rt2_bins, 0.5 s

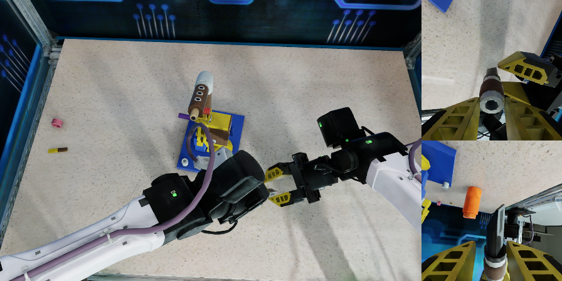R 240 -91 156, -15 78 -61, -94 -30 -16, 30. L 214 -48 194, 31 -54 -78, 39 -68 62, 23. Camera 34 34 826, 43 1 -90, 4 -100 1

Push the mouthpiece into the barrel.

0 128 128 128 127 128 128 200 128 130 128 128 126 129 255
